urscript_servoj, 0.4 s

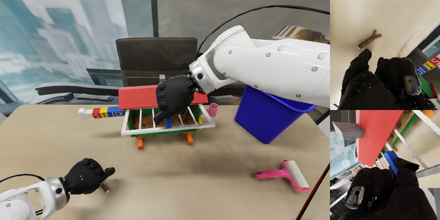R joints -1 -55 -5 -79 -83 -48 -36, 479 -10 259, 19 0 -98, 6 -100 1, 10, tips -14 -141 199, -12 -155 192, -21 -125 110, -6 -125 109, 8 -117 98. L joints 31 -15 20 -113 62 16 7, 363 216 62, 12 -8 -99, 88 -46 15, 33, tips -18 122 206, -6 163 200, -19 123 108, -9 124 94, 8 116 92. Camera 166 -8 612, 69 1 -72, 1 -100 0
servoj([-0.0260, -0.9640, -0.0827, -1.3829, -1.4435, -0.8444, -0.6221]) # right
rq_move(229) # right
set_thumb([-0.014, -0.141, 0.199]) # right
set_index([-0.012, -0.155, 0.192]) # right
set_middle([-0.021, -0.125, 0.110]) # right
set_ring([-0.006, -0.125, 0.109]) # right
set_little([0.008, -0.117, 0.098]) # right
servoj([0.5483, -0.2630, 0.3574, -1.9657, 1.0764, 0.2878, 0.1162]) # left
rq_move(166) # left
set_thumb([-0.018, 0.122, 0.206]) # left
set_index([-0.006, 0.163, 0.200]) # left
set_middle([-0.019, 0.123, 0.108]) # left
set_ring([-0.009, 0.124, 0.094]) # left
set_little([0.008, 0.116, 0.092]) # left

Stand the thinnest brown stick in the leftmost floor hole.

rq_move(255) # right
set_index([-0.013, -0.155, 0.193]) # right
servoj([0.5084, -0.2577, 0.3706, -1.9808, 1.2018, 0.1959, 0.0234]) # left
rq_move(157) # left
set_thumb([-0.017, 0.122, 0.206]) # left
